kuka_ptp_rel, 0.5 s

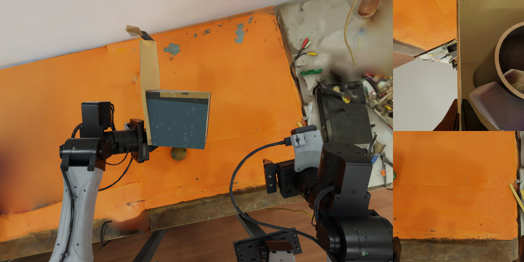R joints -13 77 98 -83 -6 -10, 277 -275 312, 47 0 -88, -2 -100 -1, 98. L joints -13 119 109 -63 58 -87, 401 -13 216, -5 -86 -51, 91 -25 33, 3. Camera 307 -84 890, 13 -1 -99, -23 -97 -2

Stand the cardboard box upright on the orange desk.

R: PTP_REL {A1 6.42, A2 0.48, A3 -4.16, A4 3.06, A5 2.36, A6 2.99}
R: GRIP(74.1)
L: PTP_REL {A1 3.80, A2 -4.27, A3 -0.18, A4 -2.91, A5 -13.95, A6 8.29}
L: GRIP(0.0)
